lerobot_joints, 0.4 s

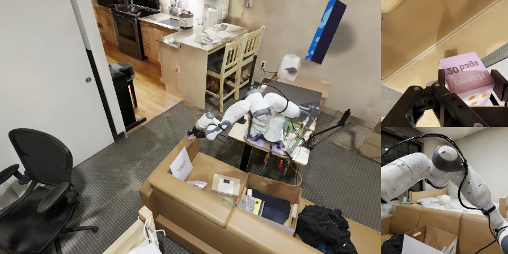R joints -24 56 -34 -106 40 173 50, 323 -640 312, -3 -51 -86, 79 -55 29, 61. Camera 1578 46 1680, -65 -36 -66, -48 87 0
{"j1.pos": -23.7, "j2.pos": 55.8, "j3.pos": -34.0, "j4.pos": -106.2, "j5.pos": 40.2, "j6.pos": 173.4, "j7.pos": 50.4, "grip.pos": 69}

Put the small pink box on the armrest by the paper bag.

{"j1.pos": -26.8, "j2.pos": 60.1, "j3.pos": -30.5, "j4.pos": -99.6, "j5.pos": 39.2, "j6.pos": 173.7, "j7.pos": 48.3, "grip.pos": 24}
